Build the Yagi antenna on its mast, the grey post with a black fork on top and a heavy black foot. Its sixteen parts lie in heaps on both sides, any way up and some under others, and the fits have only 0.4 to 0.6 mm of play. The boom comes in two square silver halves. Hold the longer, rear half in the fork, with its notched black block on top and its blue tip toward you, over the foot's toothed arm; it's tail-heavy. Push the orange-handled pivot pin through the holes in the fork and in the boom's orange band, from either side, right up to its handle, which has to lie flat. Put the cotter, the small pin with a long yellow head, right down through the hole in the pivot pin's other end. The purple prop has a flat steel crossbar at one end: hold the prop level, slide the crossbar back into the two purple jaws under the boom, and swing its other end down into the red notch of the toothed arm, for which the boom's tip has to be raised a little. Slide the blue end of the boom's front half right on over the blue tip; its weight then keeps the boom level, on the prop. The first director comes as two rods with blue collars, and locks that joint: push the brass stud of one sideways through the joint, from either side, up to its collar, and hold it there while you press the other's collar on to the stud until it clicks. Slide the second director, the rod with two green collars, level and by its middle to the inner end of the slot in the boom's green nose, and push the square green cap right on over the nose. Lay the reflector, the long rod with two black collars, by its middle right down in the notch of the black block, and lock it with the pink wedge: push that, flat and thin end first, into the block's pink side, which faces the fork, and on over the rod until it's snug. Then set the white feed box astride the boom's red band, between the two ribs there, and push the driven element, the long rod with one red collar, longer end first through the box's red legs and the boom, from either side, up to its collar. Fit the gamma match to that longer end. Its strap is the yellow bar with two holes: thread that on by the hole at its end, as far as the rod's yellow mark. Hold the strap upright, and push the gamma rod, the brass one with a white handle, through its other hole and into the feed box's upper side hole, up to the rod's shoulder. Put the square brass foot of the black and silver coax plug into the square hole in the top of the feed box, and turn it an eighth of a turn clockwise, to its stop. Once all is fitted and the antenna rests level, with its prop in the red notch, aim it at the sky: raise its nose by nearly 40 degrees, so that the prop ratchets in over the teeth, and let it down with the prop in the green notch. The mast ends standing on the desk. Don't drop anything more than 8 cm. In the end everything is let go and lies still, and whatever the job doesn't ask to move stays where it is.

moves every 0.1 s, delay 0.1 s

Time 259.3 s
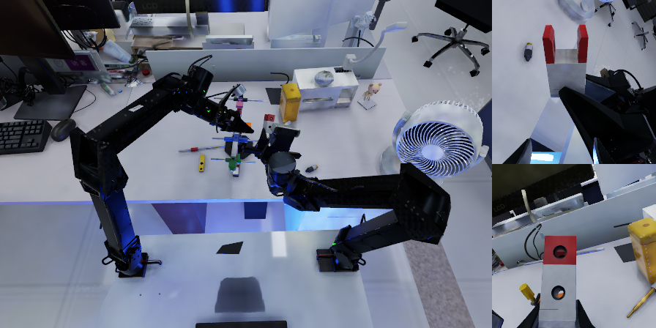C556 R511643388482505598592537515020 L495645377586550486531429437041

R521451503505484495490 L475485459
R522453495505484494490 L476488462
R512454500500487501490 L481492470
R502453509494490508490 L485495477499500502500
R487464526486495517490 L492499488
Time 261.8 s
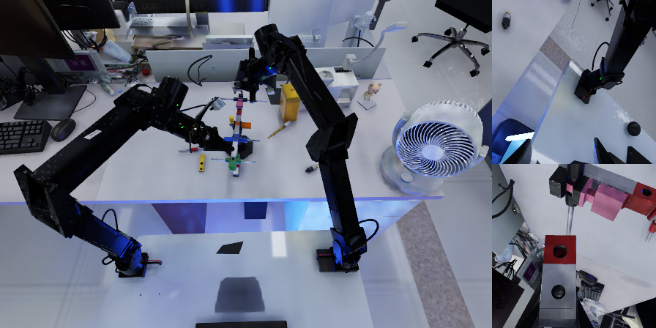C556 R484650428434571523498530404020 L484638360585550486531429437041

R503515481470504511490
R502513484478503508490
R501514489484502506490
R500507494492500503490
R500497496497500503490
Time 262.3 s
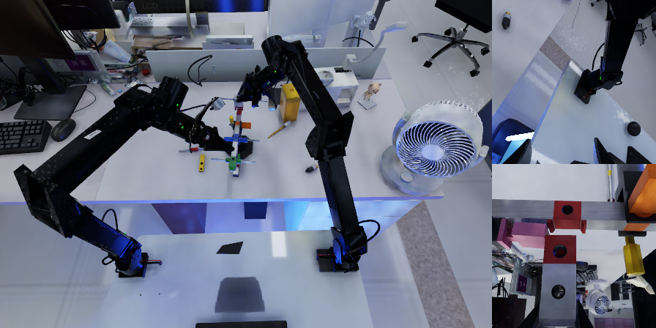C556 R485657423428569506492500400020 L484638360585550486531429437041

R500497496
R500500496
R500497497
R500496496
R501497497
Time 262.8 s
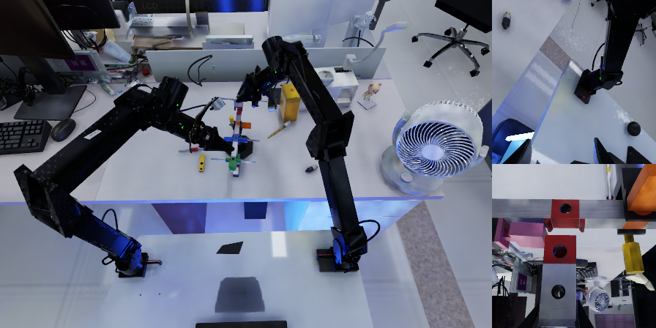C556 R485657423427568505493499400020 L484638360585550486532429437041

R501498498
hold
hold
hold
hold
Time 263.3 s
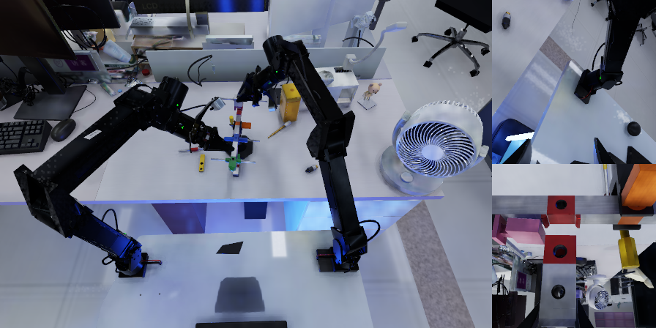C556 R485656422426567504493498400020 L484638360585550486532429437041

hold
R499501499
R499502498500499499490
R499503499
R499505500
R499507501
R499505501
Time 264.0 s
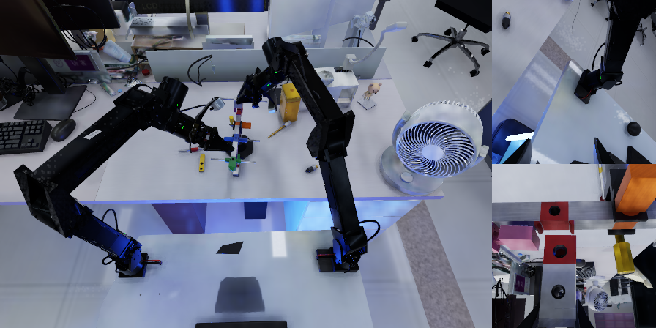C556 R485658421427568503493496400020 L484638360585550486532429437041

R499504501
R499504502
R499505502
R500505502
R500502502
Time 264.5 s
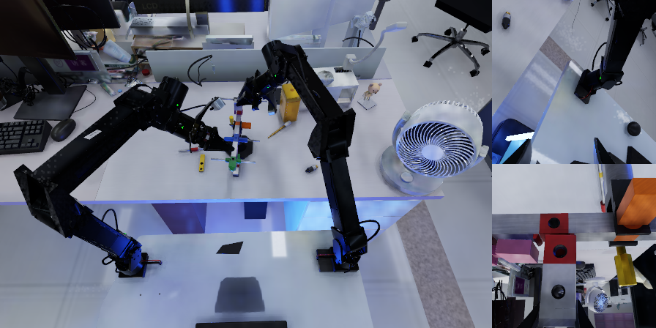C556 R485660421427568503493496400020 L484638360585550486532429437041

R500501501
R500501501
R500502501
R499502502
R500502502
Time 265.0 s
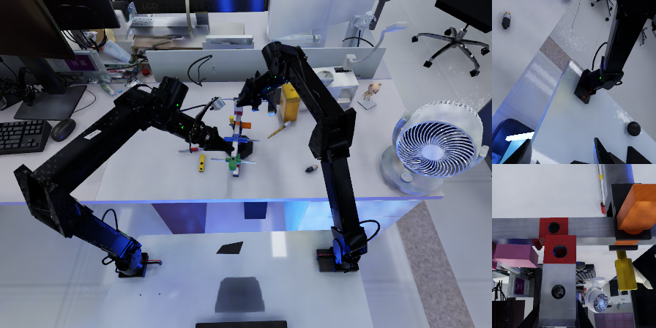C556 R485661421427568503493496400020 L484638360585550486532429437041

R500502502
R499503502
R499503502
R499504501
R499504501
R499503501
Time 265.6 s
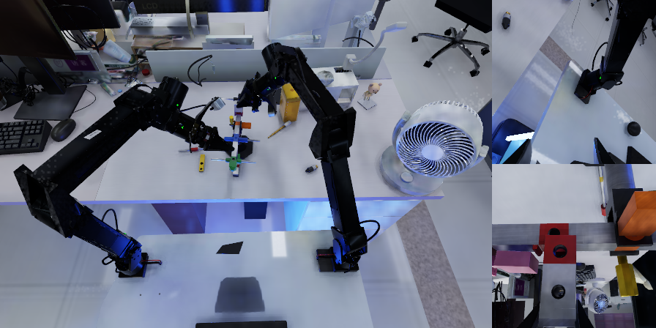C556 R485662421427568503493496400020 L484638360585550486532429437041

R500502502
R500501502
hold
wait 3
R500498501
R500496500
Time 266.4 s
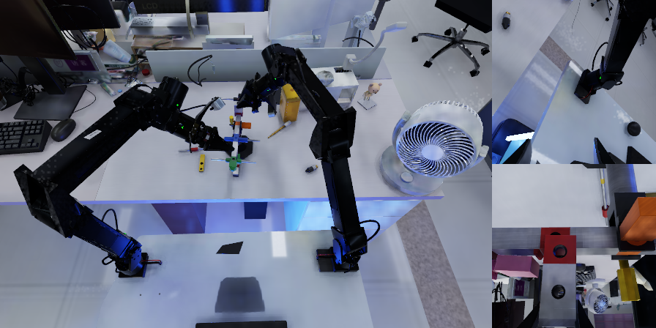C556 R485662421427568503493497400020 L484638360585550486532429437041

R500494500
R500494499
R500495498498500500490
R500498497496500500490
R500502497496500500490
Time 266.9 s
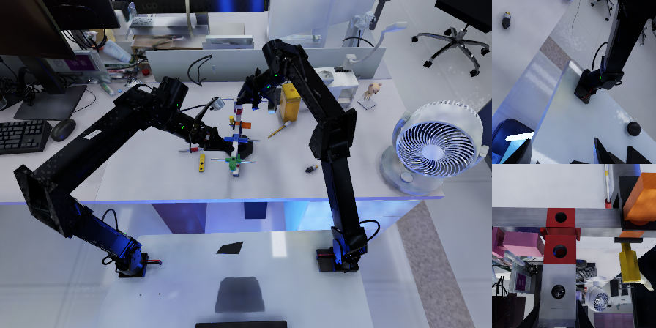C556 R485658422426568505493499400020 L484638360585550486532429437041

R500504498497500500490
R501505499
R500505499
R500504499
R500503499
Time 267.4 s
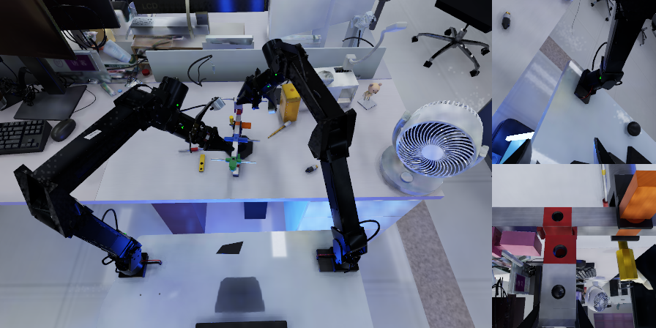C556 R485658422426568504493498400020 L484638360585550486532429437041

R500503499
R501503499
R501502500
hold
hold
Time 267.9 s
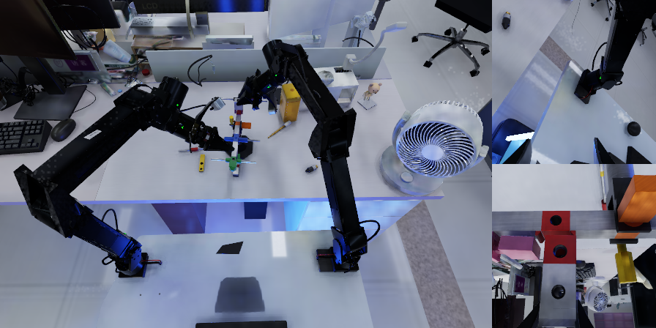C556 R485659421426568503493497400020 L484638360585550486532429437041

hold
hold
R500500501501499500490
R500502502502498500490
R500504501
R500504501
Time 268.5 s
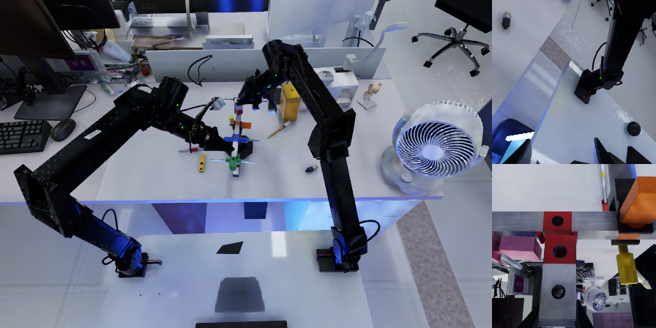C556 R485660422426568503494498400020 L484638360585550486532429437041

R500502501
R500501501
hold
hold
R500498501
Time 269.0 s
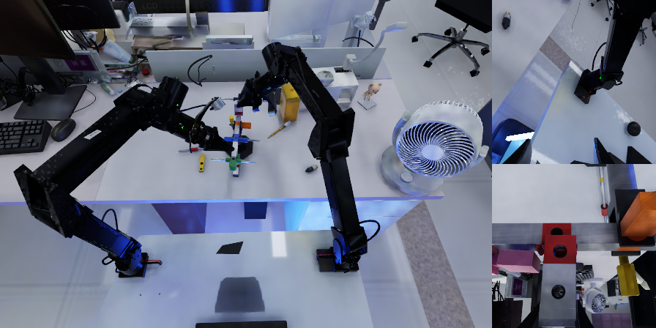C556 R485661422427568502494497400020 L484638360585550486532429437041

R500499501
R500499501
R500500501
R500501500
R500501500
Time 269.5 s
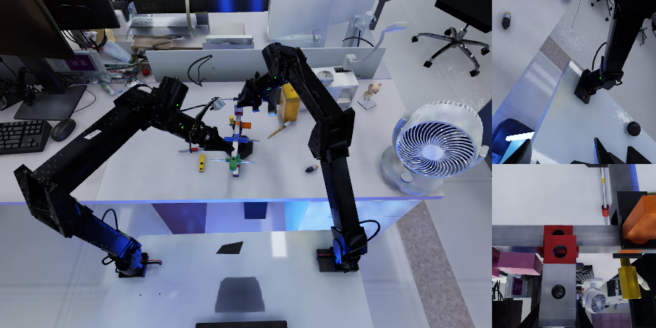C556 R485662422426568502495497400020 L484638360585550486532429437041

R500500500
R500500501
hold
hold
hold
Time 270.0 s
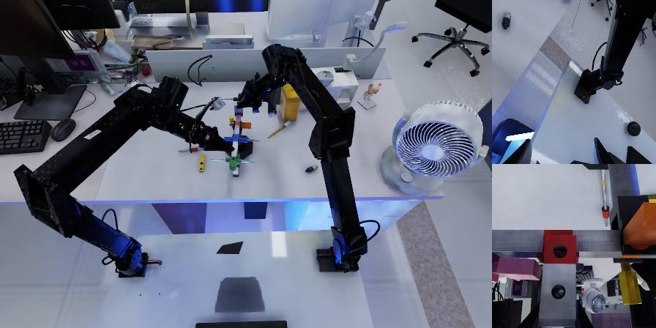C556 R485663422426568502495498400020 L484638360585550486532429437041

hold
R500501501
R500503501
R500504501
R500505501
R500505501
R500505501
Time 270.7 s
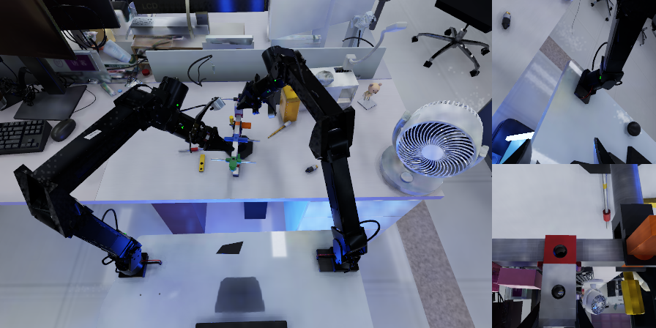C556 R485665422426568503495498400020 L484638360585550486532429437041

R500502500
hold
hold
hold
R500501500500500500516
R500501500500500500516
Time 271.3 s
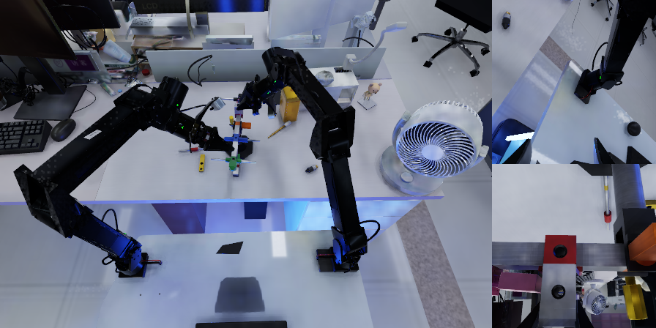C556 R485665422426567503495498400021 L484638360585550486532429437041

R500501500500500500514
hold
hold
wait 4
R508491499
R517483498
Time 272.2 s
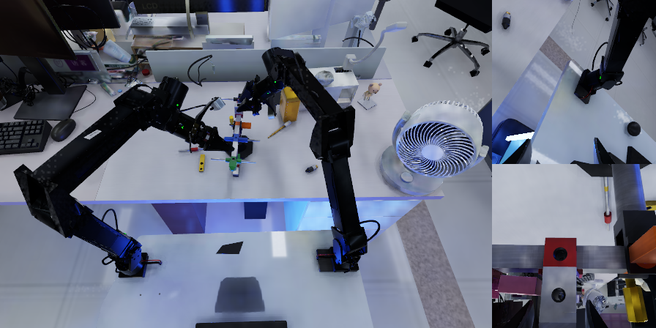C556 R485665422426568503495498400034 L484638360585550486532429437041

R523483496509493497500
R525489495518487494500
R520499493525481491500
R517506493527478489500
R516508496529477489500
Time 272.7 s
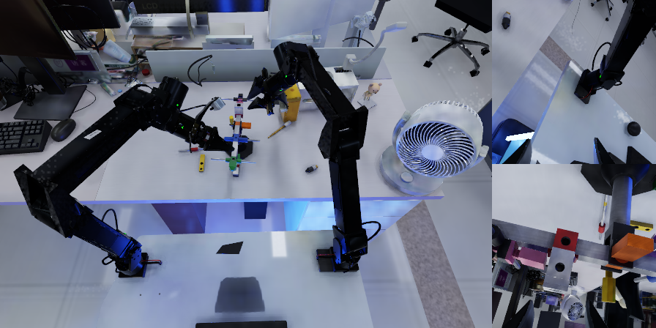C556 R495661420431572506516524404034 L484638360585550486532429437041

R517508496529476488500
R516508498529476488500
R516510499528475487500
R515512503527475487500
R514513505526475486500
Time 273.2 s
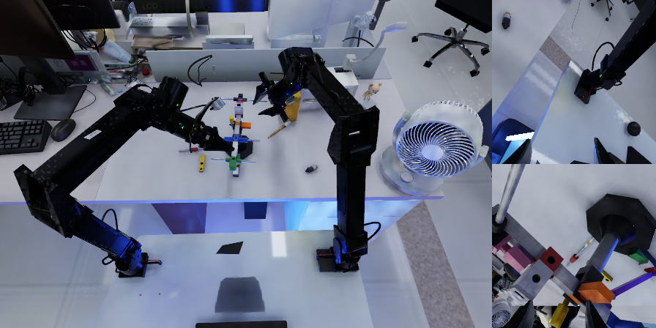C556 R503665418439578513554553435034 L484638360585550486532429437041

R514513506526474486500
R514512507525474485500
R514512508524473484500
R514512508524473484500
R514513507523473483500
